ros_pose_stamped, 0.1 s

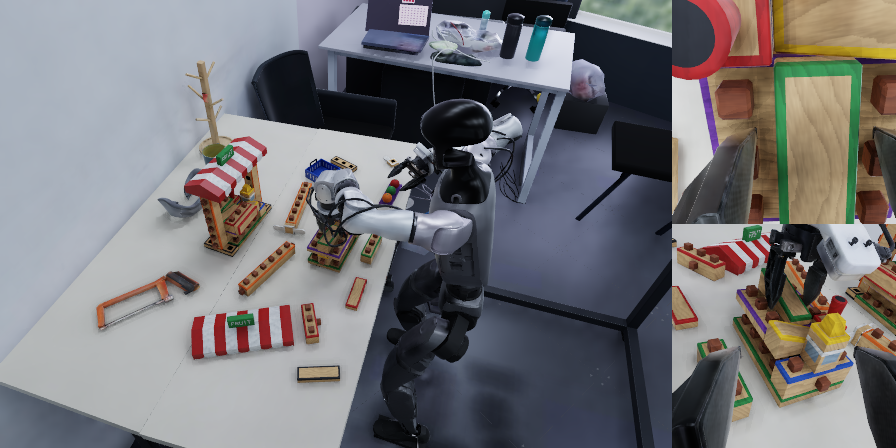R 166 -135 166, 58 80 -15, 81 -55 20, 46. L 299 20 81, -4 -6 -100, -100 9 3, 48. Camera 13 864 972, 23 -68 -70, -95 -31 0
right_pose: {position: {x: 0.1662, y: -0.1350, z: 0.1660}, orientation: {x: -0.636, y: -0.411, z: -0.609, w: 0.236}}
right_gripper: {position: 0.0462}
left_pose: {position: {x: 0.2995, y: 0.0201, z: 0.0806}, orientation: {x: 0.676, y: -0.736, z: 0.010, w: 0.036}}
left_gripper: {position: 0.0476}

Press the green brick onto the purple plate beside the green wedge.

right_pose: {position: {x: 0.1661, y: -0.1350, z: 0.1660}, orientation: {x: -0.636, y: -0.411, z: -0.609, w: 0.236}}
left_pose: {position: {x: 0.3000, y: 0.0203, z: 0.0815}, orientation: {x: 0.676, y: -0.736, z: 0.010, w: 0.037}}
left_gripper: {position: 0.0497}
